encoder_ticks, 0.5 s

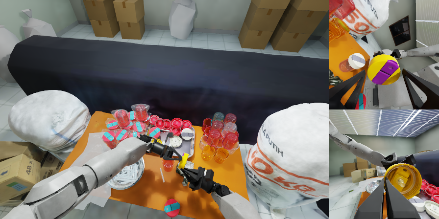R joints 7 -26 33 81 -41 40 49, 407 -25 246, 41 84 35, 91 -41 -8, 3. L joints 37 30 -72 -62 63 33 79, 461 -15 248, -42 -91 -2, -40 17 90, 89. Torso joints -519. Base. Camera 158 60 965, 66 1 -75, 0 -100 0
2132,1752,2420,2971,1585,2506,2604,3,2468,2386,1226,1347,2761,2425,2949,89,-519,0,0,2048

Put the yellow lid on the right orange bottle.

2132,1752,2420,2971,1585,2506,2604,0,2470,2382,1202,1338,2784,2424,2933,90,-519,0,0,2048
